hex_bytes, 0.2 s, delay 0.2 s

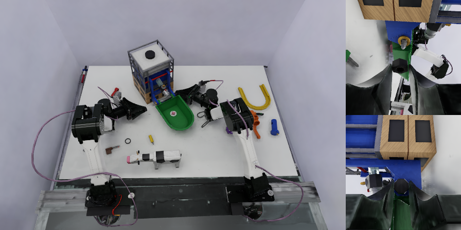R 52 922 701, -82 -1 57, 0 100 1, 22. L -140 919 590, 81 15 57, 13 -99 8, 25. Camera 981, 2 86 52, 100 -2 0

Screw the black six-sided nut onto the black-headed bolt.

800800800800800800FFF80F7BA82E7D9811849FFA
